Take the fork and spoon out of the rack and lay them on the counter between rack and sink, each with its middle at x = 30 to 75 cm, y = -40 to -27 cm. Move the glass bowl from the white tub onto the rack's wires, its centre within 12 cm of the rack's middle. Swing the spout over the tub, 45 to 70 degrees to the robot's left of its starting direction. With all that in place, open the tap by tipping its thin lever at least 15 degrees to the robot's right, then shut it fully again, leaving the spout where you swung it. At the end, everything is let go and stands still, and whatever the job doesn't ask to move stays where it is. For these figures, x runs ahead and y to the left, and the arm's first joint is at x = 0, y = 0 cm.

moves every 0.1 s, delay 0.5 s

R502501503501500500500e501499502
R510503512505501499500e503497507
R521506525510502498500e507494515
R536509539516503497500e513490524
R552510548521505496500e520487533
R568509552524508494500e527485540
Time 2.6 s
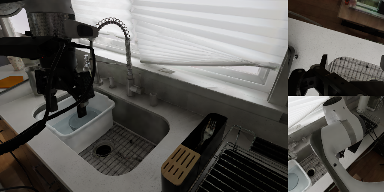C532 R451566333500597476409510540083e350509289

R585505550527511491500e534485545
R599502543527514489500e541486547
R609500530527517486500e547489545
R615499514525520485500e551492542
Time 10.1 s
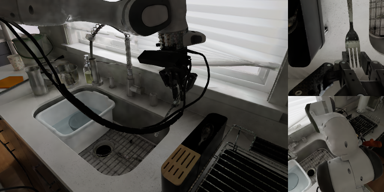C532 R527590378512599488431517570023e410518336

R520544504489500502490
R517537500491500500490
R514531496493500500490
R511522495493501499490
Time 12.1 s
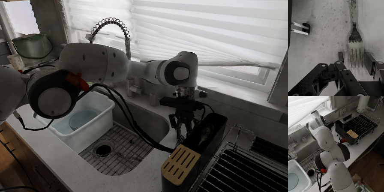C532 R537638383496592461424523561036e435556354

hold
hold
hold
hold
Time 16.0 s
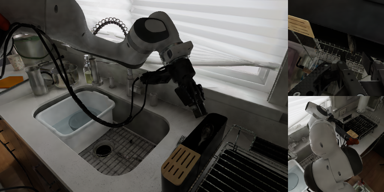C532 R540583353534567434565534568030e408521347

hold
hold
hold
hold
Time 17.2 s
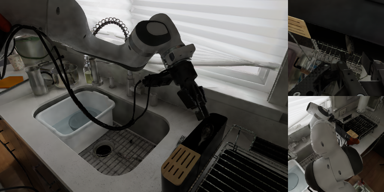C532 R542586351535568435564533569030e410521347

R500502499
hold
R499501499499500499470
R499501499499500499470
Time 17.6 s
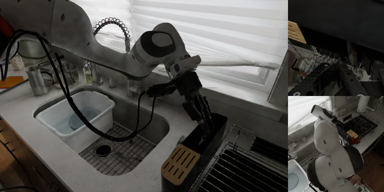C532 R544592346535568436563534570030e411522346

R499501499499500499474
R499500499500500499483
R499499500500500499492
R499499500500500499493
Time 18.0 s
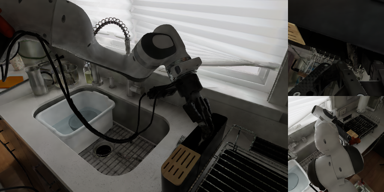C532 R545592346535568436563534570026e411522346

R499499500500501499493
hold
hold
hold
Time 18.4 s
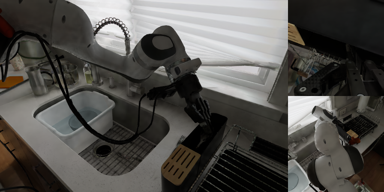C532 R545592346535568436562534570007e411522346

hold
hold
hold
hold
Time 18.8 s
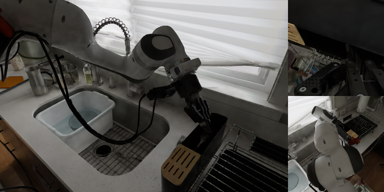C532 R545592346536568435563534570007e411522346

hold
R500488501501500500493
R501476502
R501459501503500498493
R500446500504500498493
R497430498505499498493
R495418497505499498493
R487414499506498499493
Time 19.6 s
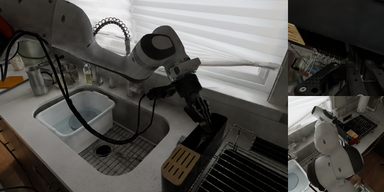C532 R545591346536568436563533570007e410521346

R481415501507497500493
R457446511505492509493
R436475520504487517493
R420502527502484523493
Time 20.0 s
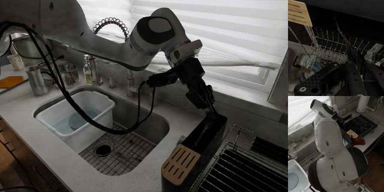C532 R545573346540568438566526571007e407518342

R411516530502482526493
R410526527502480527493
R412530524503479528493
R428543515503478530493
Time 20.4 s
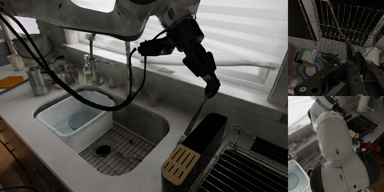C532 R537552346541572443563523574007e400512336

R442553507503476532493
R463568498502475534493
R479578493502474535493
R491583492502475535493
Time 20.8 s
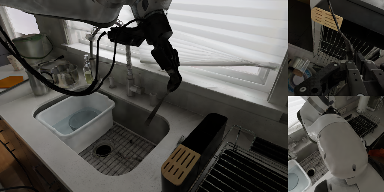C532 R513557356531580449543536583007e391507328

R501585492503475534493
R506582494502476532493
R508578495502477530493
R509572498502480526493
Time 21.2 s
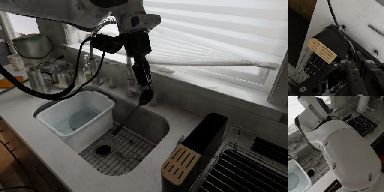C532 R498574357514588455511543589007e388505325

R510566500503482523493
R512560502503487517493
R513556504503491511493
R513550505503494507493
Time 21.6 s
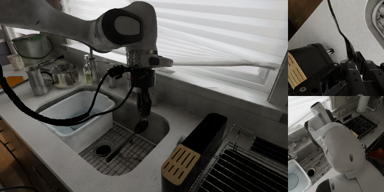C532 R495598353494590457476540588007e394509331

R512546506503496505493
R510539506503497504493
R509534505504497503493
R508527505504498503493
